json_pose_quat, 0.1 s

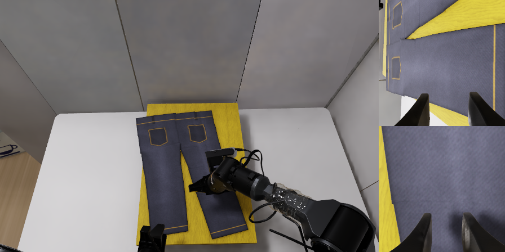R 267 -64 131, 19 9 -98, 19 -98 -5, 22. L 126 88 172, 80 -28 -53, -57 -10 -81, 29. Camera -12 15 941, 53 -1 -85, -2 -100 0
{"right": {"position": [0.267, -0.064, 0.131], "rotation": [0.034, -0.990, -0.095, -0.098], "gripper": 0.022}, "left": {"position": [0.126, 0.088, 0.172], "rotation": [0.221, -0.603, 0.634, -0.431], "gripper": 0.029}}

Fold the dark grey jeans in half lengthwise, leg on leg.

{"right": {"position": [0.244, -0.088, 0.144], "rotation": [0.037, -0.986, -0.096, -0.133], "gripper": 0.025}, "left": {"position": [0.128, 0.089, 0.192], "rotation": [0.160, -0.652, 0.600, -0.435], "gripper": 0.031}}
